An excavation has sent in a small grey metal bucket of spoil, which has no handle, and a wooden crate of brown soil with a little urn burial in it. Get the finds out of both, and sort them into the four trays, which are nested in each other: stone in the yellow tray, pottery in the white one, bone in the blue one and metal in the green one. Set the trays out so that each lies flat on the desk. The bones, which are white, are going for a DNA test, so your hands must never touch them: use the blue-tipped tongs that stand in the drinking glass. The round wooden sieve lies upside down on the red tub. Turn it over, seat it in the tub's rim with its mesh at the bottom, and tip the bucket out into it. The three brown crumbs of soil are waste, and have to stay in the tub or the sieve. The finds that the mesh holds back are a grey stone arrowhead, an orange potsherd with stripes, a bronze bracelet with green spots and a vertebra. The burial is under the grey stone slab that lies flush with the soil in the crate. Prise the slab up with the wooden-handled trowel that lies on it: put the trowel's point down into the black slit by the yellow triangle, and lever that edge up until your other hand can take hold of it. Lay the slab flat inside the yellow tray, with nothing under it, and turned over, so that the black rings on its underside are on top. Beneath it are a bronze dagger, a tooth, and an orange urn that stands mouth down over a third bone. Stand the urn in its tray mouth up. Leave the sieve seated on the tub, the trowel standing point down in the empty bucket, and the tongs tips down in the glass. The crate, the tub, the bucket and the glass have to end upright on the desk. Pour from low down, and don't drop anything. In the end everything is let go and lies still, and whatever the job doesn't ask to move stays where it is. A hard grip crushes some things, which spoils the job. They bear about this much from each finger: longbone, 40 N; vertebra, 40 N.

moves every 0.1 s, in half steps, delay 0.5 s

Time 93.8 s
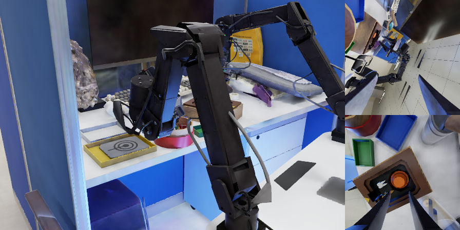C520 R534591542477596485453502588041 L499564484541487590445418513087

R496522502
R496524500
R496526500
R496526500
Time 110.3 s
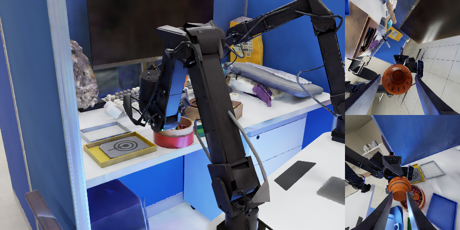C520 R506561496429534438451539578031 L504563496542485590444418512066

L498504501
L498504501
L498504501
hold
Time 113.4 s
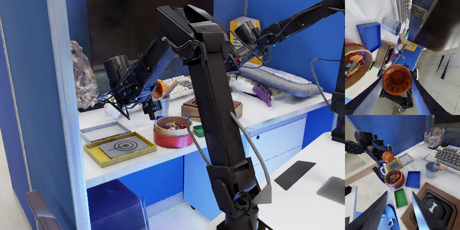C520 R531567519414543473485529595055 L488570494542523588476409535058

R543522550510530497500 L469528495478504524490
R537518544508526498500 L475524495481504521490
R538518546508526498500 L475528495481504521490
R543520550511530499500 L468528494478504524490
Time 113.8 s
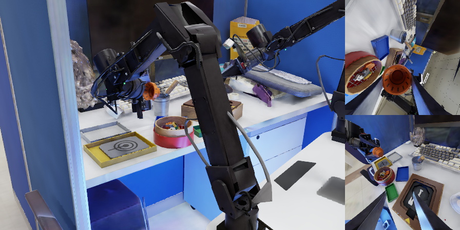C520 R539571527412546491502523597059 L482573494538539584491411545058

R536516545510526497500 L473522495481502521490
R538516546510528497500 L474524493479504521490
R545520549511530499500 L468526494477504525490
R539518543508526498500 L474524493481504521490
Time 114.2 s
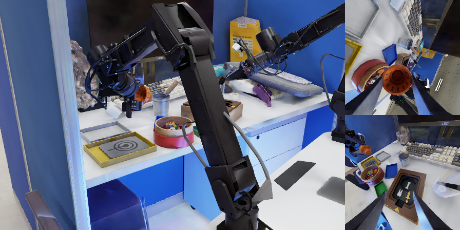C520 R547575535413548508519517597059 L476576494533553578504416555058

R538516546511528499500 L474524493481504521490
R545518551513532498500 L469524495478504524490
R539516543510526497500 L475522495481504521490
R534510541509524500500 L473524495478504522490
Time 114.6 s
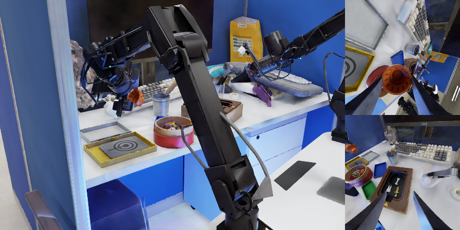C520 R554579542417549526535511593059 L469579494524566571517425563058

R536512540509524500500 L464526495476504528490
R526510530506518499500 L459530494471504532490
R511504517503510501500 L458532492469504533490
R502500508 L456530493469506533490
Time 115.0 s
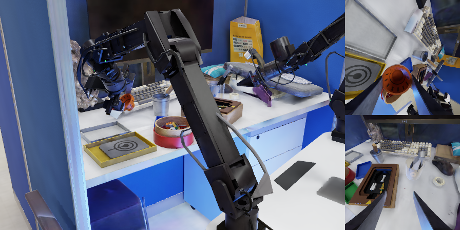C520 R563583550424549543551504586059 L462582494514576564529436571058

R503502505 L456530493469506533490
R502504504 L455530491469504533490
R502502504 L454528489470504535490
L460530491471504532490
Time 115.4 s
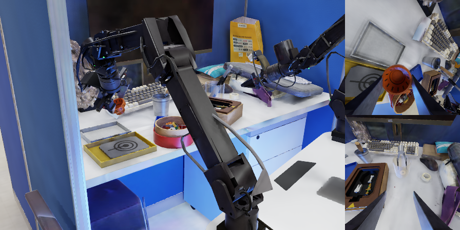C520 R568585555430547553560500580059 L454585494499585552541452578058

L464530491473504527490
L471530492477502520490
L485530492483502511490
L494526492488502504490
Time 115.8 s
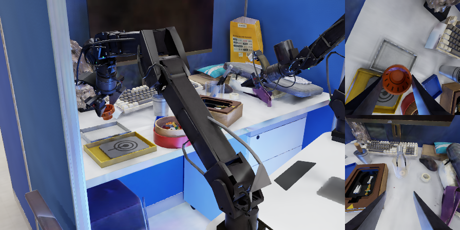C520 R568585556430547554561500579059 L445589494481591538550476583058

L499522494491502500490
L501522493491500500490
L501522493491500500490
L501522493493500499490
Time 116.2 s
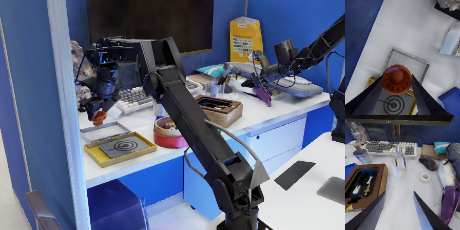C520 R568585556430547554561500579059 L439594494467591527554495584058

L502520495494502501490
L502516495494502501490
L500508496
L501504497
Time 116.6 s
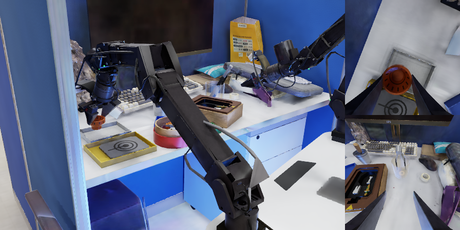C520 R568585556430547554561500579059 L438597493467591524555498584058

L502506495
L502506495
L502506495
L503506496
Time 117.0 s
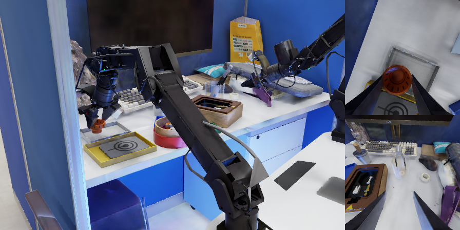C520 R568585556430547554561500579059 L438600493467592523555499583058

L503502496
L502500499
hold
hold
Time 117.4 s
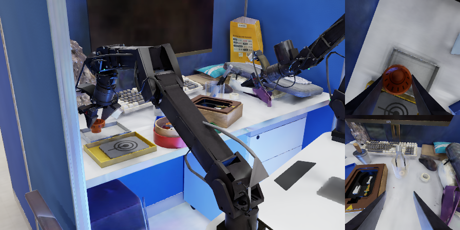C520 R568585556430547554561500579059 L437600493467592522555500583058

hold
hold
L504508498
L507518496
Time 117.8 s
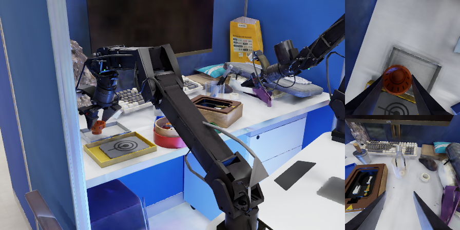C520 R568585556430547554561500579059 L438601493467592521555501583058

L504520500
L496514506
L496510504
L499510503
L500510500502498499517
L500510500500498500517
L500510500499500498514
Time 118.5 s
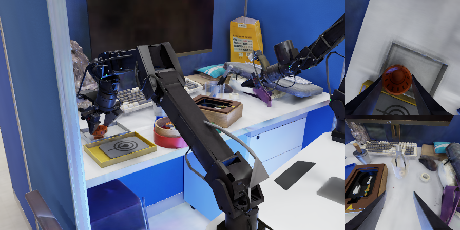C520 R568585556430547554561500579059 L439605492467592520556502583058

L500504500
L502506499
L502506499
L500504500
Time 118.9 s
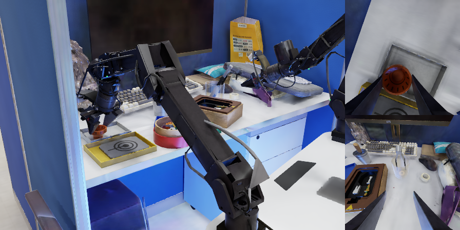C520 R568585556430547554561500579059 L439605492466592521556501583066

R482498513 L500490500502500499500
R464494527503500501500 L500474500505500502500
R447488542 L498456501507500505500
R443484546 L495442503511500508500
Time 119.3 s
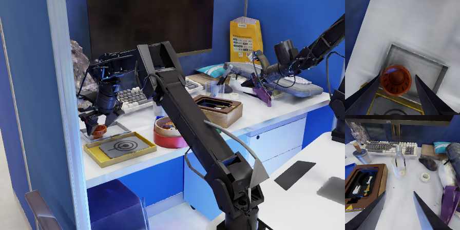C520 R568585556430547554561500579059 L439605492466592521556501583073

R447486542502502504500 L494444505512498507500
R461490528 L496460504510498506500
R470494524 L496470504508500507500
R473494522 L494474505508500507500
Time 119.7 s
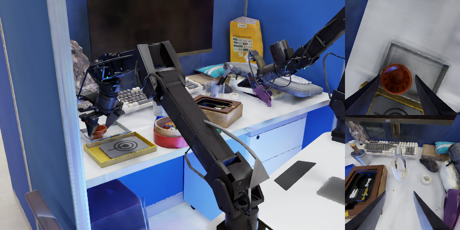C520 R564585559430547554561500579059 L439605492467592521556501583073

R476494519 L492474506508500507500
R478494515 L494474505508500507500
R481496512 L495478503507500505500
R485496510 L493478504507500505500
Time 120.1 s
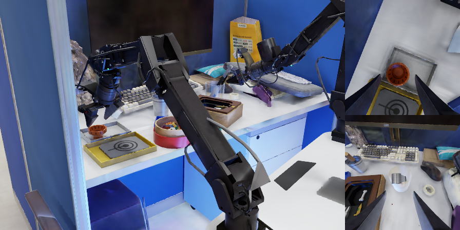C520 R555584566430546555562500579059 L439598492464590525555499583073

R487496511 L493478504507500505500
R490496507 L495482503504500504500
R490498507 L495484503
R488498508 L495486503
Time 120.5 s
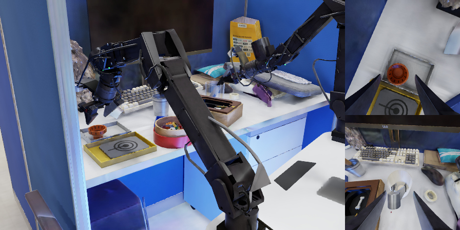C520 R551584569430546555562500578059 L438595492462588528555497583073

R491498504503500501468 L496486502
R496498500503500501468 L496488502
R497498499501500502480 L496490502
L496490502
